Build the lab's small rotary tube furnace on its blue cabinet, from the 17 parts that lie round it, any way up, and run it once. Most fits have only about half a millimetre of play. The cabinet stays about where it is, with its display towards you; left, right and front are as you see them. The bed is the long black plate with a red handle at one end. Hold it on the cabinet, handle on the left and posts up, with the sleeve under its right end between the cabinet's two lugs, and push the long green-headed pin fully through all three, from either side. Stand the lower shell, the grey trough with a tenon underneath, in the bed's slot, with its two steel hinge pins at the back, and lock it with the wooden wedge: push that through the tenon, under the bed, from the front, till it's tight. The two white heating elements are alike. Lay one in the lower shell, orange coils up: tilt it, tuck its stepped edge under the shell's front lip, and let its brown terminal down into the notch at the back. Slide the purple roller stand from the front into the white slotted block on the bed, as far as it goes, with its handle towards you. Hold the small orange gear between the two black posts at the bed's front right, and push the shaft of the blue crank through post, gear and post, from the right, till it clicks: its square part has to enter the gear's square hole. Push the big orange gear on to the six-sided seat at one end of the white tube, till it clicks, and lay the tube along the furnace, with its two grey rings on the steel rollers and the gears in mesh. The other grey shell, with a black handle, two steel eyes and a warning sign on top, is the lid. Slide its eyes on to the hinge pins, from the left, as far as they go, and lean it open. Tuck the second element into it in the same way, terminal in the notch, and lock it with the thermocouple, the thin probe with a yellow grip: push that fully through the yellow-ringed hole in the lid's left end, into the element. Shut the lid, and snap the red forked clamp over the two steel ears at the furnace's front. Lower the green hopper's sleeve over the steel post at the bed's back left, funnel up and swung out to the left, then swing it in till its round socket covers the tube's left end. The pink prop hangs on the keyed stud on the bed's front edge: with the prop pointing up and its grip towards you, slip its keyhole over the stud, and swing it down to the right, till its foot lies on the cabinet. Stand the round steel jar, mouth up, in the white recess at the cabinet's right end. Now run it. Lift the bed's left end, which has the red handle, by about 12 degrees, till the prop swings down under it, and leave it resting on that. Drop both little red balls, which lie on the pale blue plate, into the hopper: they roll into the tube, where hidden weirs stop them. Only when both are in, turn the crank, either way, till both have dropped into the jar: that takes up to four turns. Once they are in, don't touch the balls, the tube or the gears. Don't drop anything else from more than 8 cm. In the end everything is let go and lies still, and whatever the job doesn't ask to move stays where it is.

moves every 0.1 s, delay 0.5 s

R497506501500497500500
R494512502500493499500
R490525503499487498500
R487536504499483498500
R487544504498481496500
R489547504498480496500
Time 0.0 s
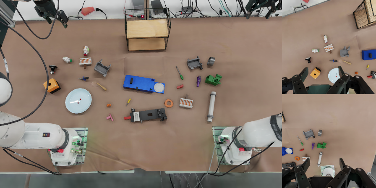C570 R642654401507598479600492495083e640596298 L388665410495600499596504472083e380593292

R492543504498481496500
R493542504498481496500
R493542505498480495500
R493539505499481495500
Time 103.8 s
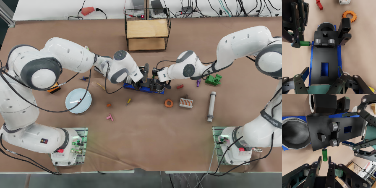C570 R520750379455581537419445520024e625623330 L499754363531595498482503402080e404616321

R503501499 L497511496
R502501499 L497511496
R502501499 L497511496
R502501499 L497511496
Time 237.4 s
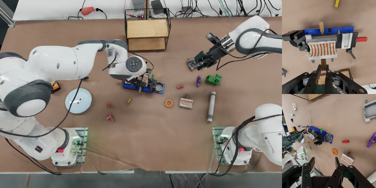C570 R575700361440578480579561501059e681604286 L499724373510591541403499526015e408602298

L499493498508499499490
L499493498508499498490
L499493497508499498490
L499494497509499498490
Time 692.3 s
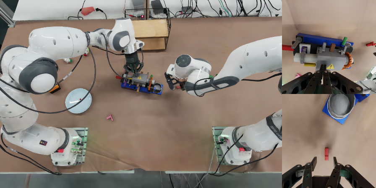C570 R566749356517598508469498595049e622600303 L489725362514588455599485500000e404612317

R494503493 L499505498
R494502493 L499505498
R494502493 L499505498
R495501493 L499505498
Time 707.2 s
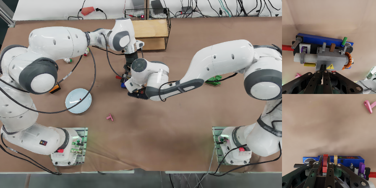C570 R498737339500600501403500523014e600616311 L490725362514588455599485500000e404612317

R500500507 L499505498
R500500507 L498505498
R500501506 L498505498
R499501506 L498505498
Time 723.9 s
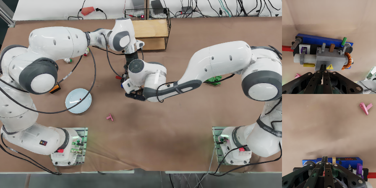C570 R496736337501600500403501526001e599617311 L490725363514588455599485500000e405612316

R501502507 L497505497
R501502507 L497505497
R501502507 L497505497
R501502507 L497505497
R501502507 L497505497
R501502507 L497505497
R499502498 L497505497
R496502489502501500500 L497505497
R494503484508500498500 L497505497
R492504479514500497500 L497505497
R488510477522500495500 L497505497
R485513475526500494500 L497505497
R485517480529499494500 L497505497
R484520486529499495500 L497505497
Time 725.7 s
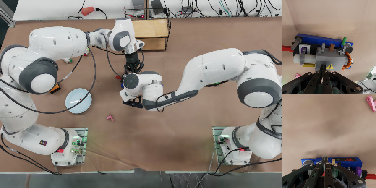C570 R494740334507598519403502525001e592618305 L490725362514588455599485500000e405612316

R482516504520499499500 L497505497
R485509505517499500500 L497505497
R487503505515499500500 L497505497
R489499505513499501500 L497505497
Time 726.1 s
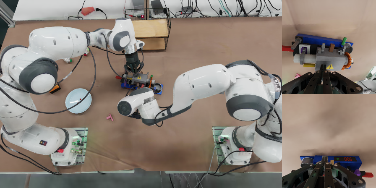C570 R492746333514588545403503524001e583622297 L490725362514588455599485500000e405612316

R490498503510499502500 L497505497
R491498501507499503500 L497505497
R492499501506499503500 L497505497
R492499500505498503500 L497505497
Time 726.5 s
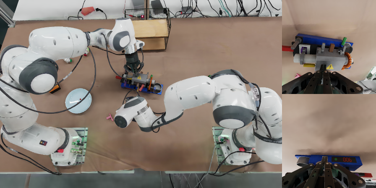C570 R491751337518577561403504524001e575630293 L490725362514588455599485500000e405612316

R491500497505498503500 L497505497
R491500493504498503500 L497505497
R491500493504498503500 L497505497
R491500493504499503500 L497505497
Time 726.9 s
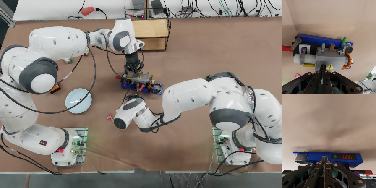C570 R491751340520572566403504525001e573632292 L490725362514588455599485500000e405612316

R491500493504499503500 L497505497
R492501493503499503500 L497505497
R494501494 L497505497
R496501496 L497505497
L497505497
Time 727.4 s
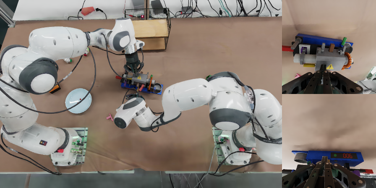C570 R491750342520571567403504524001e573632292 L490725362514588455599485500000e405612316

L497505497
R501499502 L497505497
L497505497
L497505497
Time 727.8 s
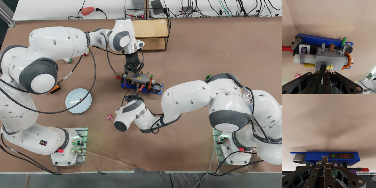C570 R489751340517570569403501523001e572632291 L490725362514588455599485500000e405612316

L497505497
L497505497
R501500501 L497505497
R501500502 L497505497
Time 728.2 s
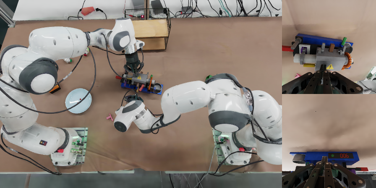C570 R489751340517570570403500524001e572633291 L490725362514588455599485500000e405612316

R502501503 L497505497
R502501505 L497505497
R502501505 L497505497
R502501506 L497505497
R501501506 L497505497
R501501506 L497505497
R501502506 L497505497
R501502505 L497505497
R501501506 L497505497
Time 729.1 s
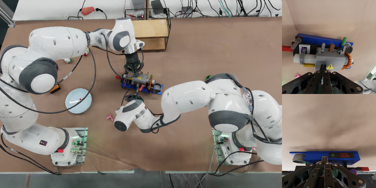C570 R489750341517569570403500524001e572633291 L490725362514588455599485500000e405612316

R501500507 L497505497
R501499508 L497505497
R502499509 L497505497
R502499510 L497505497
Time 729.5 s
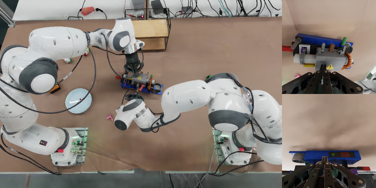C570 R489750342518569570403500524001e572633291 L490725362514588455599485500000e405612316

R503499512 L497505497
R503499513 L497505497
R504499514 L497505497
R504499514 L497505497
R504499514 L497505497
R504499514 L497505497
R504499514 L497505497
R504499514 L497505497
R505498513 L497505497
R505498513 L497505497
R505498513 L497505497
R505498513 L497505497
R505498513 L497505497
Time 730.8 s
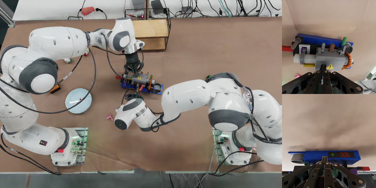C570 R489751343517570570403499524001e572633291 L490725362514588455599485500000e405612316

R505498513 L497505497
R505498513 L497505497
R505498513 L497505497
R505498513 L497505497
R505498513 L497505497
R503496503 L497505497
R501494493 L497505497
R499491484495501501500 L497505497
R497489475491502504500 L497505497
R499479471484505507500 L497505497
R502471469479507510500 L497505497
R508462477475508511500 L497505497
R514457483474508510500 L497505497
R520456488473508510532 L497505497
R521457489473508509532 L497505497
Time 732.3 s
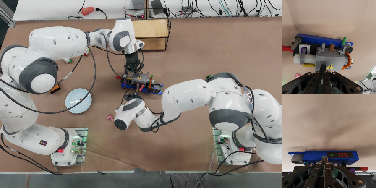C570 R488750341516572568403498525001e573632292 L490725362514588455599485500000e405612316

R521459489474508509532 L497505497
R520461489474508509519 L497505497
R519469494474508508506 L497505497
R518477498476507508500 L497505497
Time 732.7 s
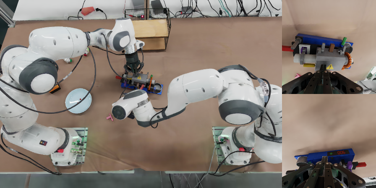C570 R486741337512586549406494535001e580624296 L490725362514588455599485500000e405612316

R514486497482505506500 L497505497
R510495495485504505500 L497505497
R507501491487503504500 L497505497
R503503488488502503500 L497505497
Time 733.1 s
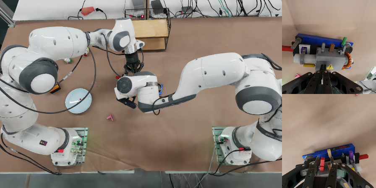C570 R491730339508596525411495546032e591616302 L490725362514588455599485500000e405612316

R500503487491501503500 L497505497
R498503488493500503500 L497505497
R496505488494499503500 L497505497
R496506489494499503500 L497505497
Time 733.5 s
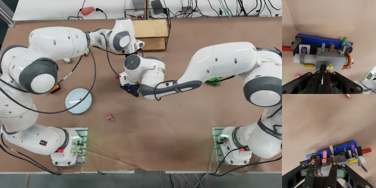C570 R495726345504600509415499553032e598614307 L490725362514588455599485500000e405612316

R497506490494499503500 L497505497
R497506491494499502500 L497505497
R496504490495499502500 L497505497
R495502488495499502500 L497505497
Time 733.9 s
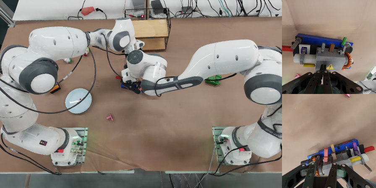C570 R497727346503600505416500555032e599614308 L490725362514588455599485500000e405612316

R494500487495499503500 L497505497
R494499487495499503500 L497505497
R494499487495499503500 L497505497
R494499487495499502500 L497505497
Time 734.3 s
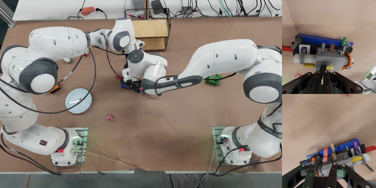C570 R498729347503600504416500555032e599615309 L490725362514588455599485500000e405612316

R496500489496499502500 L497505497
R497500492 L497505497
R499500495 L497505497
R500501498 L497505497
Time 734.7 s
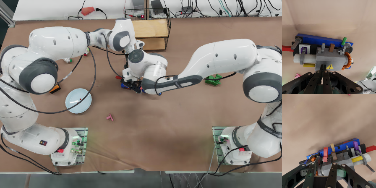C570 R498729347503600503416500555032e599615309 L490725362514588455599485500000e405612316

L497505497
L497505497
L497505497
L497505497
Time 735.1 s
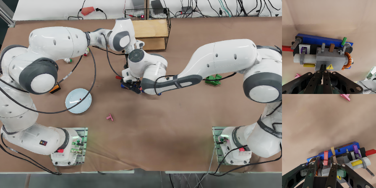C570 R496729344501600500416501554032e599615309 L490725362514588455599485500000e405612316

L497505497
R501501498500495500525 L497505497
R502502497501491500525 L497505497
R503504495501486500525 L497505497
R505505495501483500512 L497505497
R506505496502482500500 L497505497
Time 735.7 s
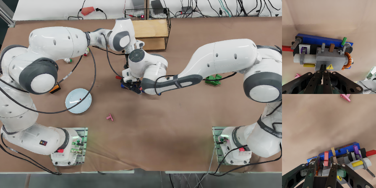C570 R497729344501600499416501554032e599615310 L490725362514588455599485500000e405612316

R507505497502481500500 L497505497
R506506500503485500500 L497505497
R506507502504488499500 L497505497
R505508504504493499500 L497505497
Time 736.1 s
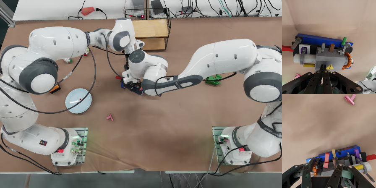C570 R496730342500600498411501546057e600615310 L490725362514588455599485500000e405612316

R504509505504495499500 L497505497
R502507506504497499500 L497505497
R502508507504498499500 L497505497
R501508508504498499500 L497505497
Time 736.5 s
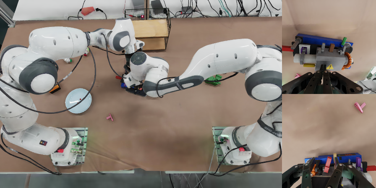C570 R497732340499600496405500531057e601615310 L490725362514588455599485500000e405612316

R501508508504499499500 L497505497
R501508508504499499500 L497505497
R501506508504499499500 L497505497
R502504509504499499500 L497505497
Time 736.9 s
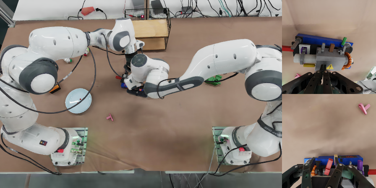C570 R498734339500600497404501527057e601615311 L490725362514588455599485500000e405612316

R502503509504499499500 L497505497
R502502509505499499500 L497505497
R501502509505499499500 L497505497
R501502507504500499500 L497505497
